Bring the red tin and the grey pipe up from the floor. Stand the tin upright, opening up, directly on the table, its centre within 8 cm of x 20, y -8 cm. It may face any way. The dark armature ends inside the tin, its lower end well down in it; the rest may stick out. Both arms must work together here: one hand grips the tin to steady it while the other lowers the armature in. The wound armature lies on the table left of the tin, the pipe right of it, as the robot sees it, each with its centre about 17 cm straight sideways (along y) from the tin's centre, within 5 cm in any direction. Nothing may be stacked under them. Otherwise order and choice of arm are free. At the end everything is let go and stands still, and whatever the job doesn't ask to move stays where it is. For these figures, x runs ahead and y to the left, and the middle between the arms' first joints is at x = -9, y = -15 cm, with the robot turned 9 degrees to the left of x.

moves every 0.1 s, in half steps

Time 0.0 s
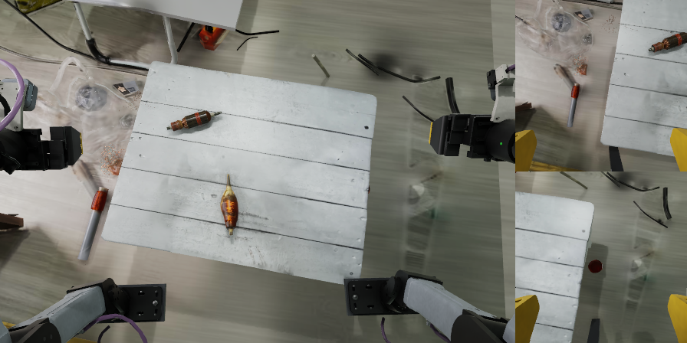C574 R590641308500587549600500500093 L412646305500590544600500500093

R490504501505504497500 L495514503506506498500
R480508501511508493500 L487526507512510497500
R457514495511508493500 L478548502509512496500
R447508489515508496500 L472552497512512499500
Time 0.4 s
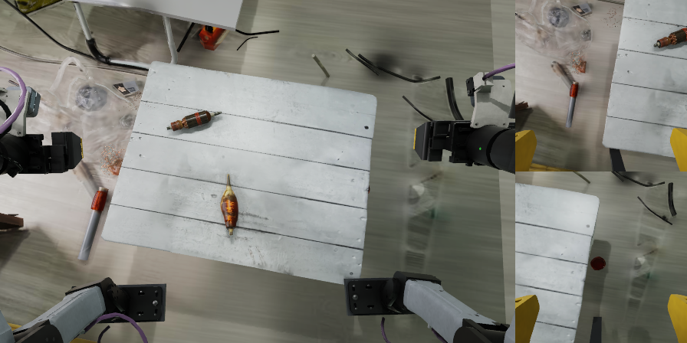C574 R584646307500588548600499501093 L409654305502590543600498499093

R463498493516510498500 L481532499513512501500
R463502491515512500500 L481534499511512501500
R457508493513512501500 L477540500511512501500
R441516489511510501500 L469556494509512502500
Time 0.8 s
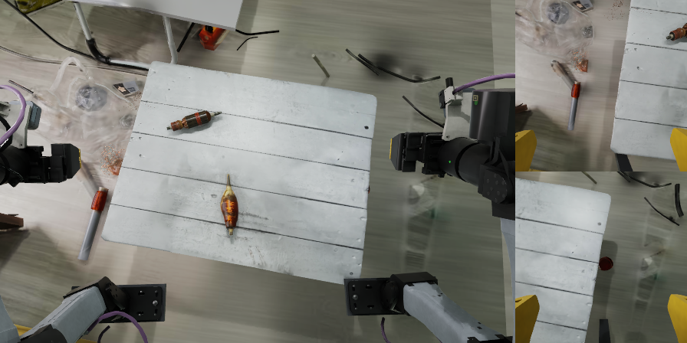C574 R574650304500587549600499502093 L404664303503590543600498497093

R441516487511510501500 L469564492506512500500
R446514489513512503500 L470560497506512500500
R446514489513514503500 L473560499506512500500
R464506495513514503500 L480544503506512500500
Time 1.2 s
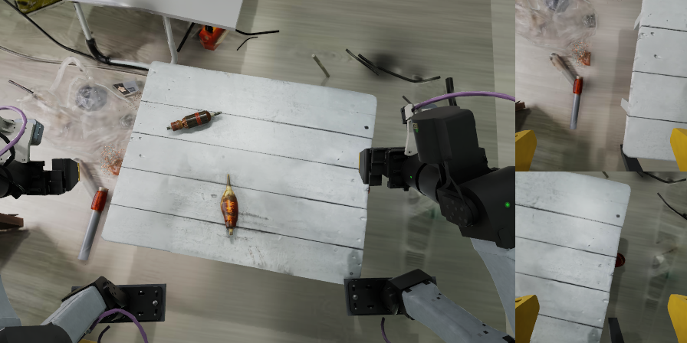C574 R562655300499587549600499504093 L399676301504591541600497495093

R460510496511514503500 L480550501504512499500
R456516497511514501500 L477560500502512499500
R442526492509512502500 L474578494497510497500
R454518498507512502500 L480566495499510496500
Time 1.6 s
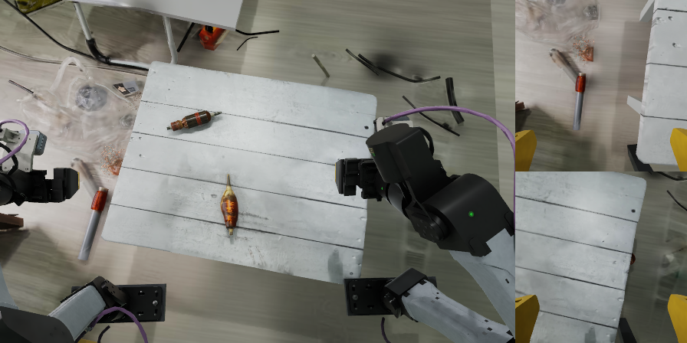C574 R553659297499587550600499505093 L394686299505592539600497493093

R455522501506514500500 L479562497501510498500
R450526499506514500500 L476564496504510499500
R438532491506510498500 L473576493501510498500
R453524496506510500500 L481564492499510498500
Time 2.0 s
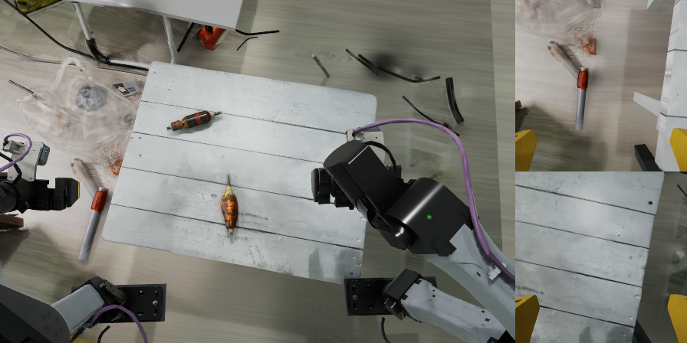C574 R543664294499587549600498505093 L390698297506593537600496492093

R453522496509512502500 L482562496502510499500
R450524492509512502500 L480564495504512501500
R437528488508510500500 L477578490502510499500
R455522495508510500500 L483558492501508498500
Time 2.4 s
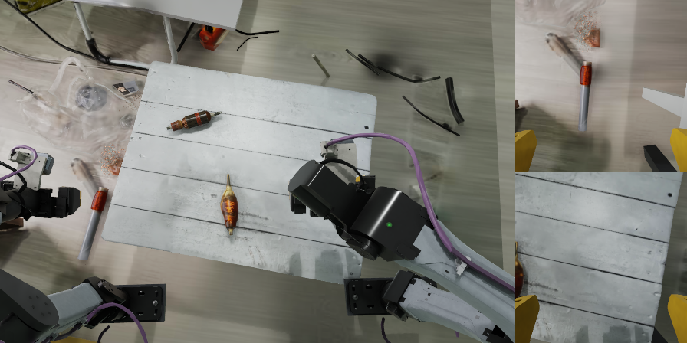C574 R533669291499587549600499505093 L386709295507593535599497490093

R454516498509510504500 L486558495502510499500
R445510496512510505500 L482560496504510499500
R428510492512508507500 L482580488499510498500
R443506496510508506500 L491562490499508496500
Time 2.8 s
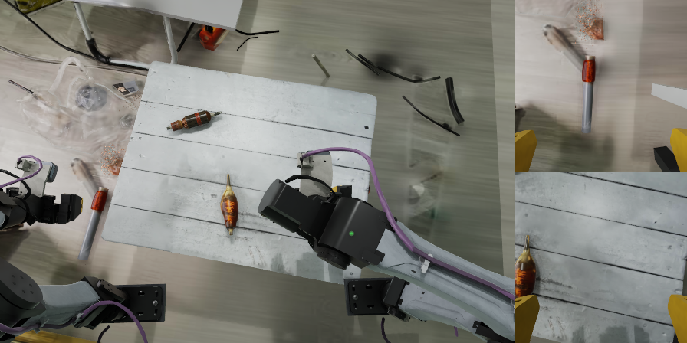C574 R524674287499587550600499505093 L383719293507594534599497488093

R447498502511510510500 L486558487499508502500
R440492501513508511500 L479558485496506507500
R425498497513506509500 L473576474491504506500
R435500496510504508500 L478568473489504505500
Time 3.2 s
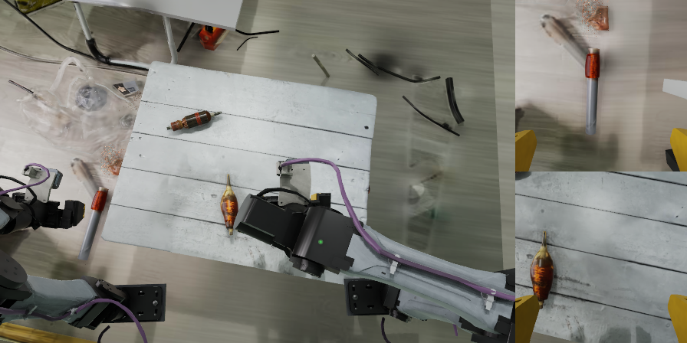C574 R515677285497586551600501504093 L379729291506595532599499486093

R439506497510506506500 L478568473489504507500
R439508497510508506500 L476572473490506509500
R428512492510506506500 L475586469487506507500
R441510497508506506500 L482572470489504505500
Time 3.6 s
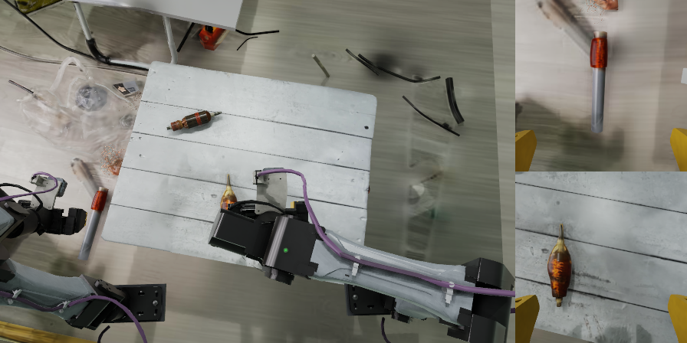C574 R506681282496586551600502504093 L376740288503596527599501485093

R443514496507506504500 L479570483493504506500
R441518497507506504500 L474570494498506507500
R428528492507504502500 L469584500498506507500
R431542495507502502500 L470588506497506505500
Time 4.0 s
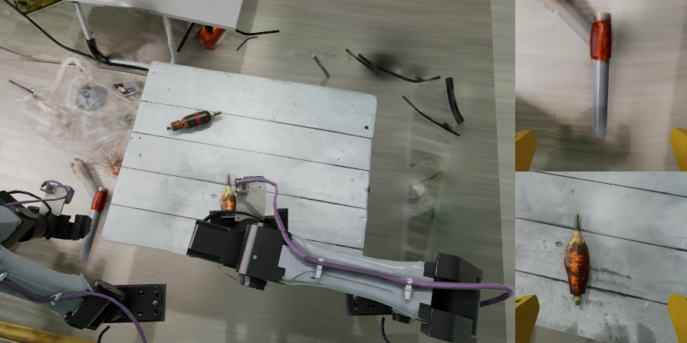C574 R496687280496586550600502504093 L374753286503597524599501484093

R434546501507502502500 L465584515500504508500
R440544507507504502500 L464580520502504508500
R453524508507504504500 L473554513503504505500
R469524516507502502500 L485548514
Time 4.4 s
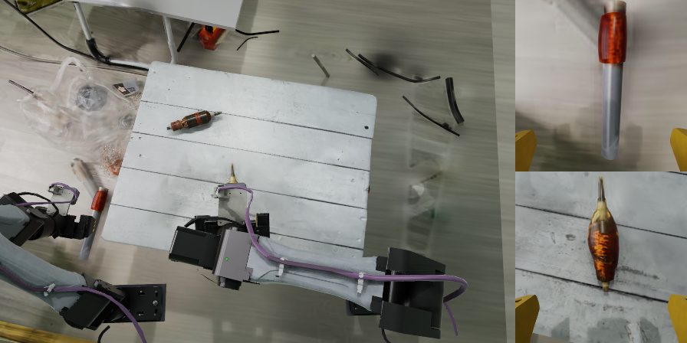C574 R489696279497587550600502504093 L370765288500597524598504483093

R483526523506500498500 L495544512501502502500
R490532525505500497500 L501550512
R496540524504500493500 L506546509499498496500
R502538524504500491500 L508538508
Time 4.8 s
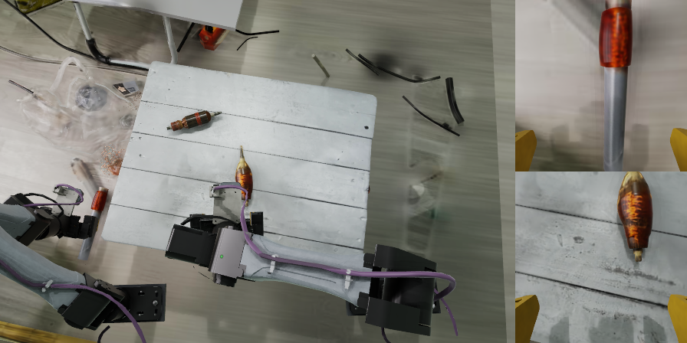C574 R486699281495586550600504504093 L370771289500597525598505482093

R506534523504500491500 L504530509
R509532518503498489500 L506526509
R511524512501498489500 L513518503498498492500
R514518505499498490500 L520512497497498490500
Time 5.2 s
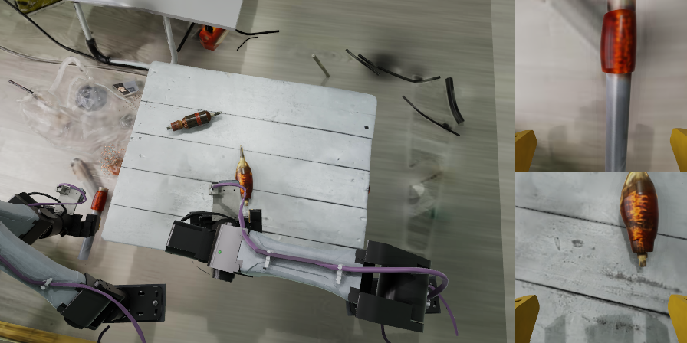C574 R486702282495586550600503504093 L370774291499597526598505482093

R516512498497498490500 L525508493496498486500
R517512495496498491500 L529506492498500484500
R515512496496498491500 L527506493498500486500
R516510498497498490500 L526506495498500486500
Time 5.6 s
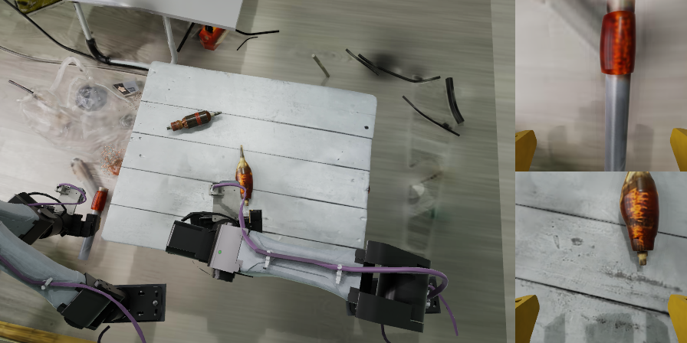C574 R486702282495587550600503504093 L370774291500597526598505482093

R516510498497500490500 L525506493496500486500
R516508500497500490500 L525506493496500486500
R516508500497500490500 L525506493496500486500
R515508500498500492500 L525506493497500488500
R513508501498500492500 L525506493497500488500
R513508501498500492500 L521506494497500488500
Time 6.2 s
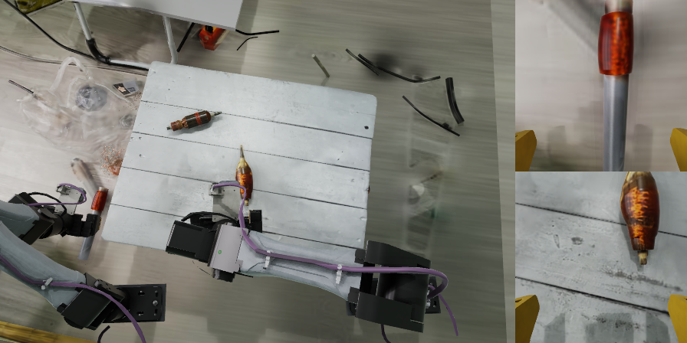C574 R486702282495587549600503504093 L371774291500597526598505482093

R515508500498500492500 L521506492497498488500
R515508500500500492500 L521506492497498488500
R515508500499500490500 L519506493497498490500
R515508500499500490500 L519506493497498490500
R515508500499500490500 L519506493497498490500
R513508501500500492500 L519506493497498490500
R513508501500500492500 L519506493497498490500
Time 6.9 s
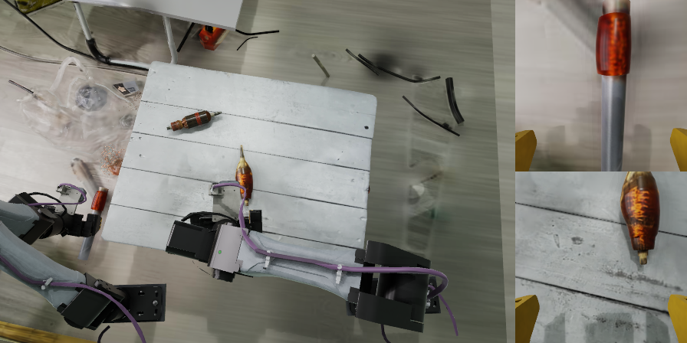C574 R486702282495587549600503504093 L371774291502596526598503482093

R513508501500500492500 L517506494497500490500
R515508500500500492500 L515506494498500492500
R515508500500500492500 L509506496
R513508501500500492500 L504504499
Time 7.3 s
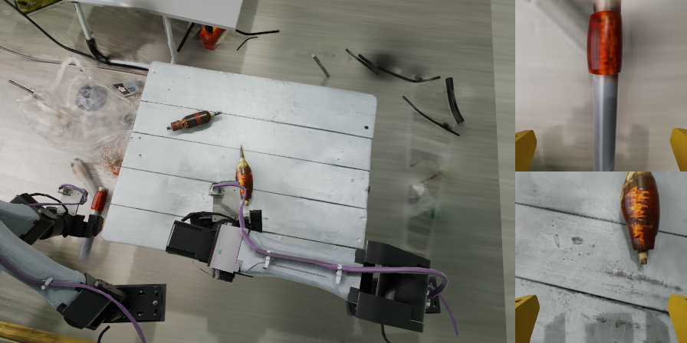C574 R486702282495587549600503504093 L373774290504597526598500482093

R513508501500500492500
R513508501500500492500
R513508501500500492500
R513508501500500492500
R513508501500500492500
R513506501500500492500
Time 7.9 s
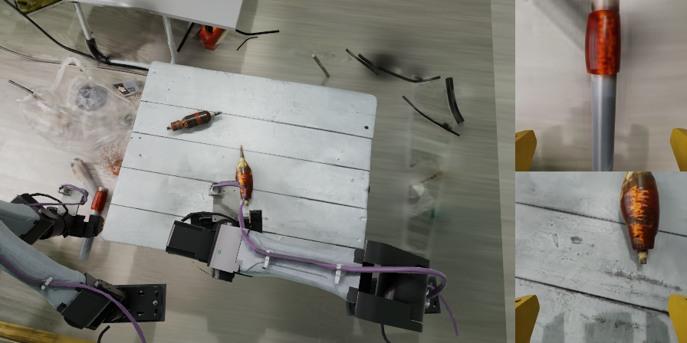C574 R486703282496587549600502504093 L373774290505597525598499482093

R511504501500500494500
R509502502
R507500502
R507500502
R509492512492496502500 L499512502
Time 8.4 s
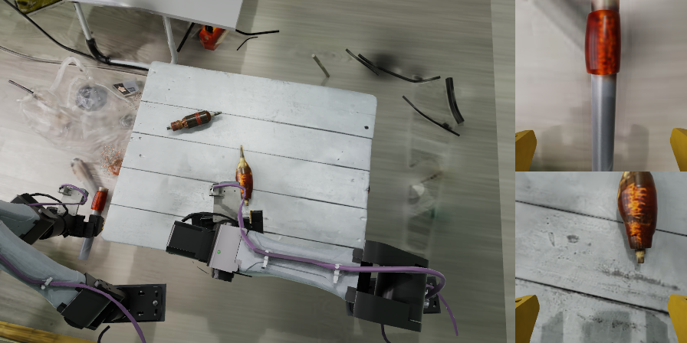C574 R487703282497587549600501505093 L373775290505597525598499482093

R512486524483494506500 L500524506498498501500
R521480548479492508500 L501538510
R521468563483490513500 L502542514
R508462547489488513500 L496530516
